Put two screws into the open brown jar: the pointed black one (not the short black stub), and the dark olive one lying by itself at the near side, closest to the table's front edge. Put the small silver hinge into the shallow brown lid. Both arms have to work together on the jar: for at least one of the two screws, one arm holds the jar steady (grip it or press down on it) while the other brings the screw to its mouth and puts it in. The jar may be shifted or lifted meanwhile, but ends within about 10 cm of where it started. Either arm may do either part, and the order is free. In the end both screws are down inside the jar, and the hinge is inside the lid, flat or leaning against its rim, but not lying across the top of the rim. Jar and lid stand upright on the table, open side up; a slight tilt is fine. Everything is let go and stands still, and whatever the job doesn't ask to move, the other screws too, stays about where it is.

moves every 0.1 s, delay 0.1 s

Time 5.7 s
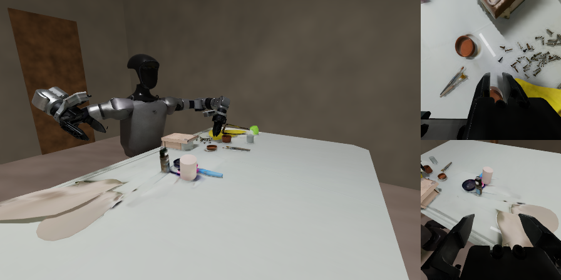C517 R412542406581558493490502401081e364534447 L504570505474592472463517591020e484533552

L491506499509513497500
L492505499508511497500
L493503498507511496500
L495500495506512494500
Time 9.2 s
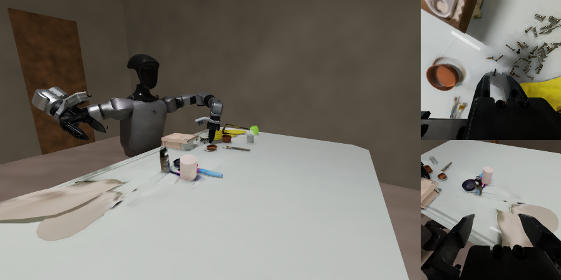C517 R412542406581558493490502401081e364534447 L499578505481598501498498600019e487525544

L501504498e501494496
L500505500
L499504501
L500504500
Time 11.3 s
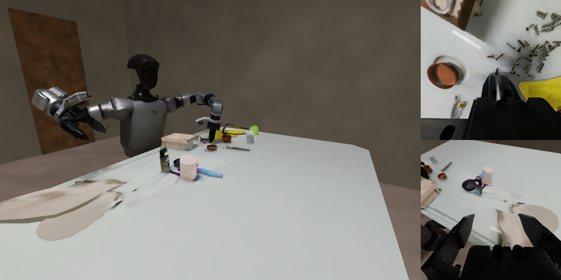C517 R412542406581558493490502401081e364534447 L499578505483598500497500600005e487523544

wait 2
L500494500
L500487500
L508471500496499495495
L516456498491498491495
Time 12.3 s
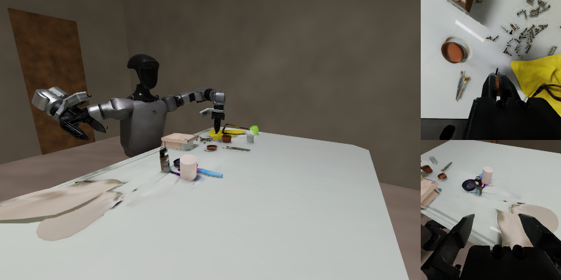C517 R412542406581558493490502401081e364534447 L509565508494600493495506600005e485520546

L518493499496500494495e501493494
L517498499496500495495e501493494
L518502501498499495495
L515504502499498496495
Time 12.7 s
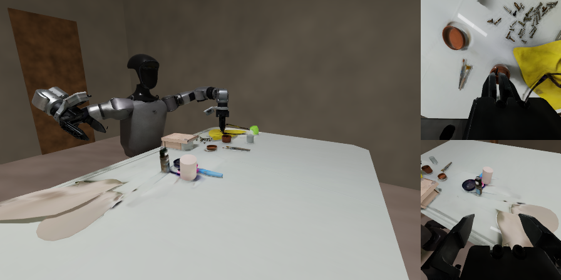C517 R412542406581558493490502401081e364534447 L515565508499600491495509599005e486519544

L512500500498499496495
L510500499498499497495
L509499498498500497495
L509498498498500497495
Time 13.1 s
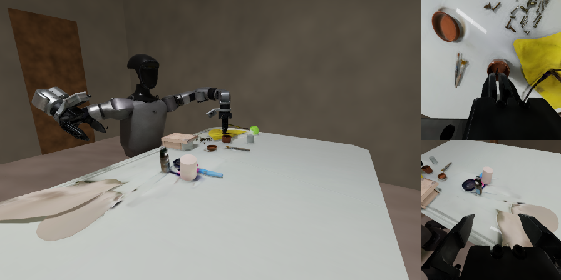C517 R412542406581558493490502401081e364534447 L518566509502600490494510599005e486519543

L508498499498500497495
L508498498498500497495
L507497498
L505496497
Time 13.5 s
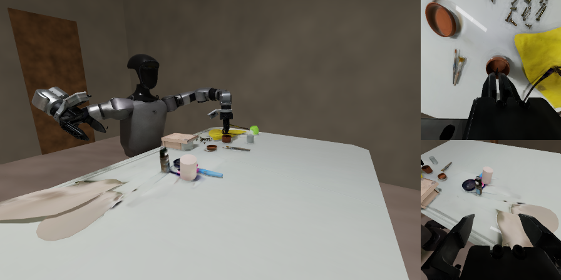C517 R412542406581558493490502401081e364534447 L520567510504599490494510599005e487520543

L503496497e499494497
L502496496e499494497
L502497498
L501497496
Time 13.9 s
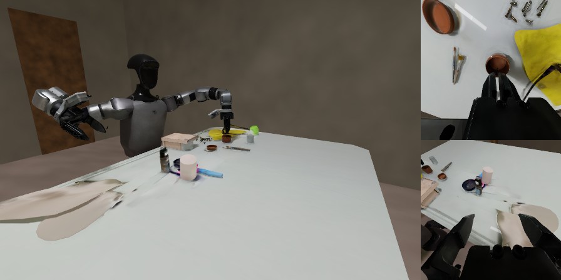C517 R412542406581558493490502401081e364534447 L521567510505599491494509599005e487519542

L501495495
L501495495
L501495495
L501495495
L501495495
L501495495
L501495495
L501495496
L501495496
L501500497
L502503499
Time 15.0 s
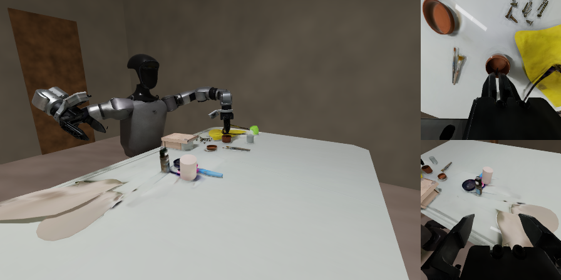C517 R412542406581558493490502401081e364534447 L520567509505599490494511599005e487519542

L502505500
L502503501
L501503500
L501504500
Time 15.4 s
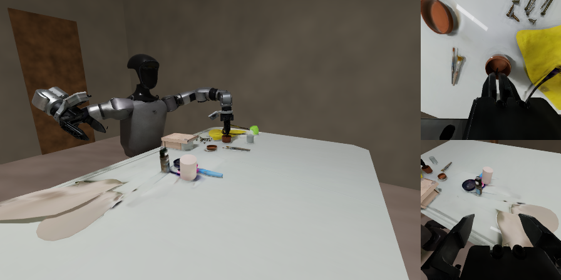C517 R412542406581558493490502401081e364534447 L521569509505599489495511599005e487520542

L501505500
L502505500
L502504499
L502502499
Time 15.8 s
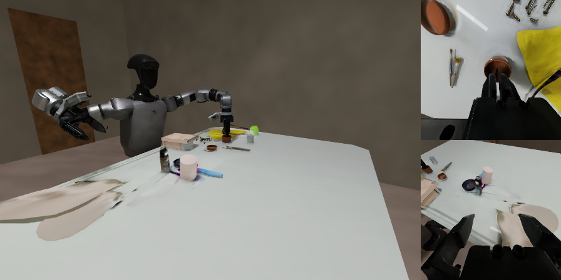C517 R412542406581558493490502401081e364534447 L520571510504599489495511599005e487520542

hold
hold
hold
L501499499500500500514
L501499500500500500505
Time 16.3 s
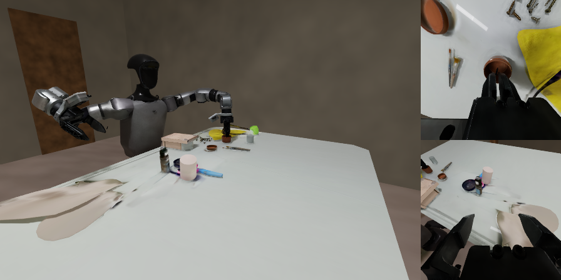C517 R412542406581558493490502401081e364534447 L521572509505599489495511599007e487520542

hold
hold
hold
hold
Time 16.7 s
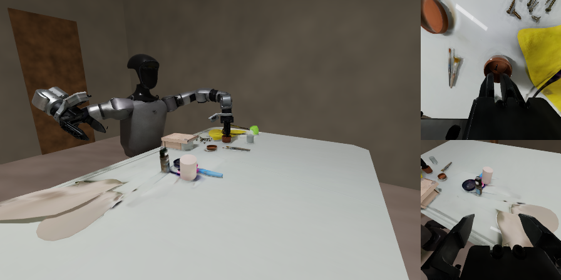C517 R412542406581558493490502401081e364534447 L521571510505599489495511599010e487520542

hold
L499493501
L497487502
L489483512497502500500
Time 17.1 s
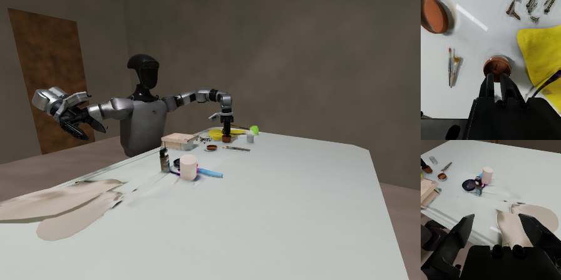C517 R412542406581558493490502401081e364534447 L521570511505599490494511599010e486520544

L480483520496505501500
L479488521496506501500
L476495519499508502500
L474500523500508502500
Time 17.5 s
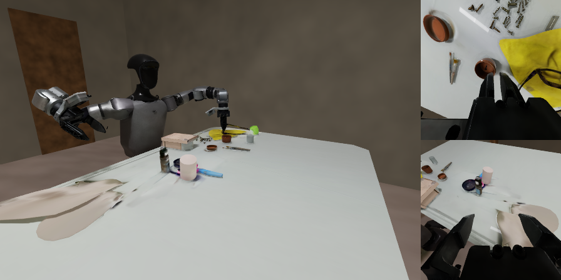C517 R412542406581559493490502401081e364534447 L515565518503599485497515599010e481519552

L475502523501508501500
L475506524504508501500
L476509525507508500500
L478510524507508501500
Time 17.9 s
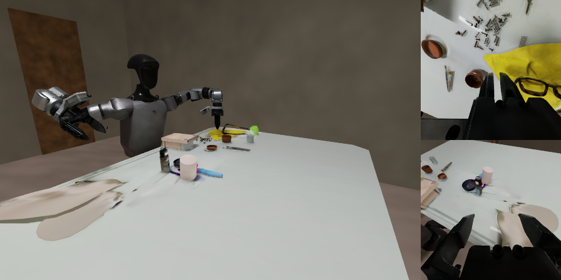C517 R412542406581558493490502401081e364534447 L506566528501599487503513599010e475520559

L485507515506506500500
L489507511506505500500
L490508512507504500500
L490509512507504500500
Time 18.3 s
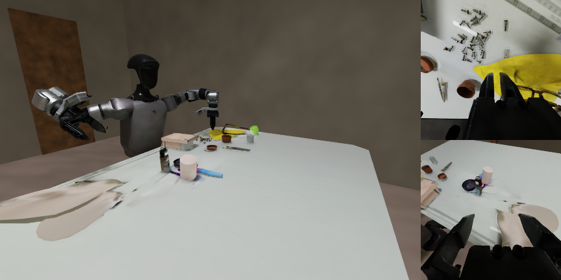C517 R412542406581558493490502401081e364534447 L501568533500600492508508599010e471521563

L491508511506504500500
L492507509505503500500
L494506508504502500500
L494506507504502500500
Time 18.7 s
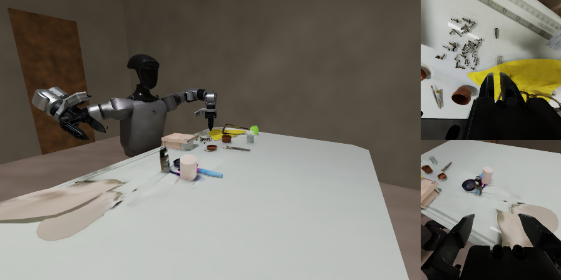C517 R412542406581558493490502401081e364534447 L499570536500600496510504599010e469522565

L495505506504502500500
L495505506504502501500
L496505506504502501500
L496505505504502500500
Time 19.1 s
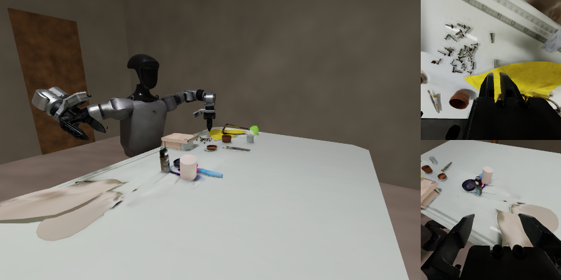C517 R412542406581558493490502401081e364534447 L498571537499600499511501599010e468522565

L497503504503502500500
L498502502
L499502502
L499502501
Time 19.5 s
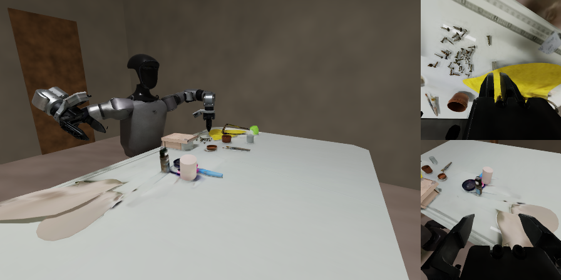C517 R412542406581559493490502401081e364534447 L497572538500600500513500599010e468522566

L499502501
L499502502
L499502502
L499502502
L499502501
L499501501
L500501501
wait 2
L498504500501499500505
L496507499501498500505
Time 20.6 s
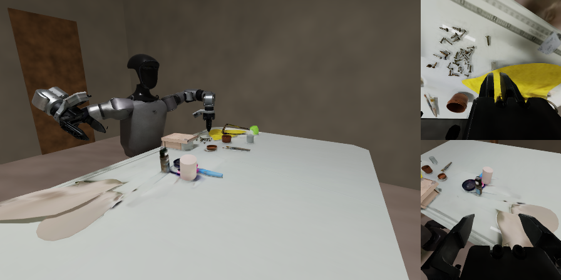C517 R412542406581559493490502401081e364534447 L497572538499600501513499599011e468522566

L495510499
L496510499
L497509500501499500500
L498507500
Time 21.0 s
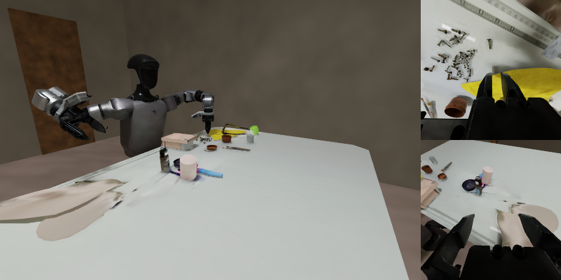C517 R412542406581558493490502401081e364534447 L496575538499600502511499599014e467522566

L498506500
L499507500
L499505501
L499505501
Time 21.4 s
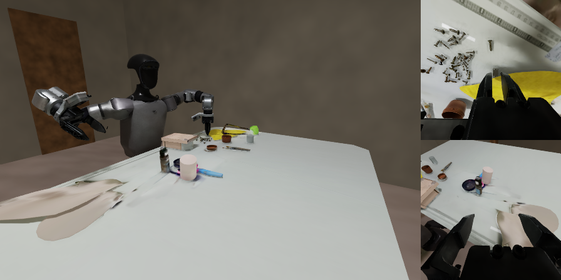C517 R412542406581558493490502401081e364534447 L495577538500600502510498600014e467522566

L499506500
L499505501
L499503501
hold
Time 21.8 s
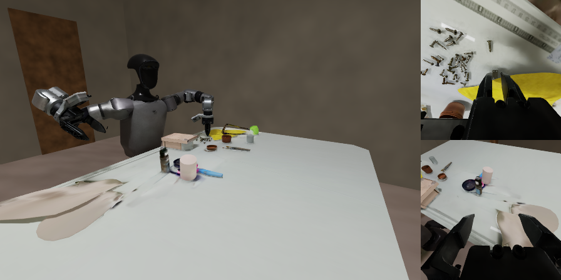C517 R412542406581559493490502401081e364534447 L495578538499600501510499600014e467522566

hold
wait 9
L500502500500500500485
L499501500500500500485
L499502499500499501491
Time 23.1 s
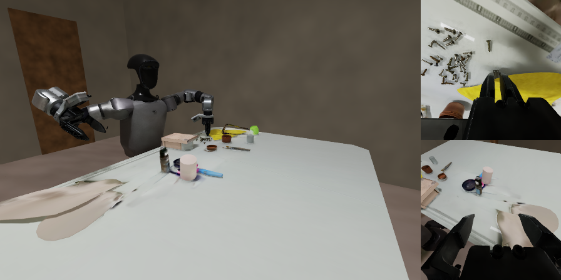C517 R412542406581559493490502401081e364534447 L495578538500600502510498600009e467522566

L499502499500500501491
L499502500500500501491
L495496498
L491490497
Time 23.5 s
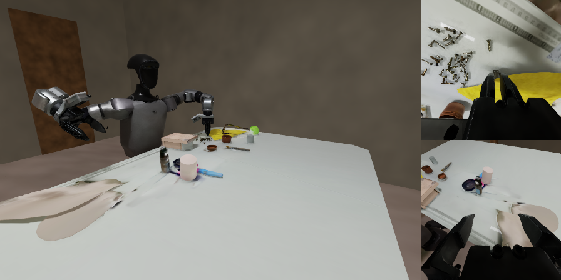C517 R412542406581559493490502401081e364534447 L495578538500600502509498600009e468522566

L494478482496503501491
L500469467491507500491
L505472457491507500491
L507479457492505500491
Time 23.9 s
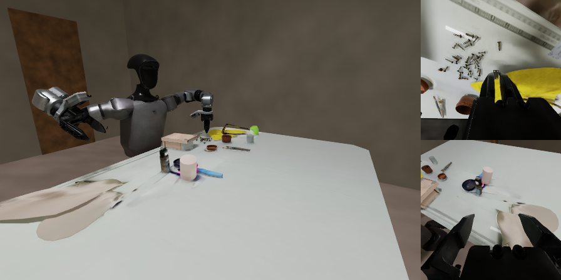C517 R412542406581559493490502401081e364534447 L495570530499600497516504599009e470521564

L507486462494503500491
L507490463496501500491
L507492460
L507493461
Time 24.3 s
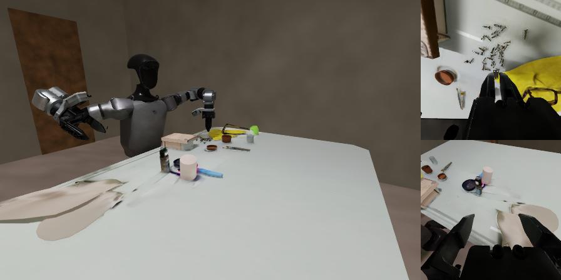C517 R412542406581559493490502401081e364534447 L497567517498600494520506598009e477519557

L506494460499497499491
L506495459500496499491
L505496460501495499491
L506497461501493499491
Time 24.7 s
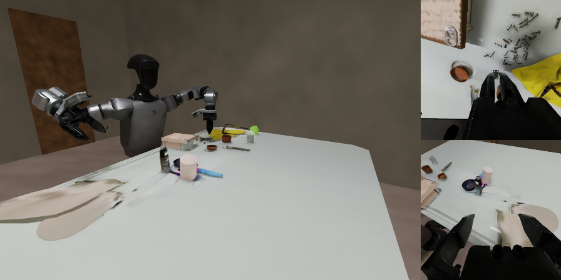C517 R412542406581559493490502401081e364534447 L498567503499600497519503598009e483516546

L506498461501492499491
L506498463501492499491
L505497475500494500491
L505499480500494500491
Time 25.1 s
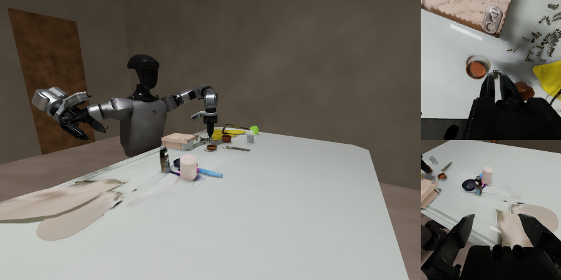C517 R412542406581559493490502401081e364534447 L499568491500600500513500599009e487515535

L504500482500494500491
L503500481500495500491
L504499484499495500491
L503498486499496500491
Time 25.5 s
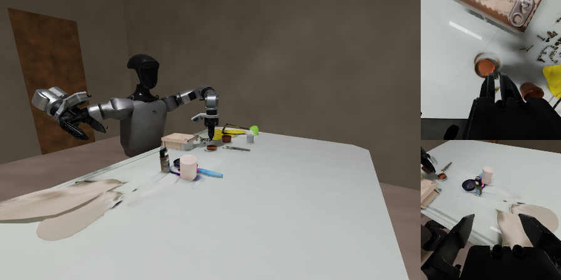C517 R412542406581559493490502401081e364534447 L500569486499600502508498600009e488516529

L503498489499497499491
L502497490
L502497491499497499491e497493491
L502497491e497492491
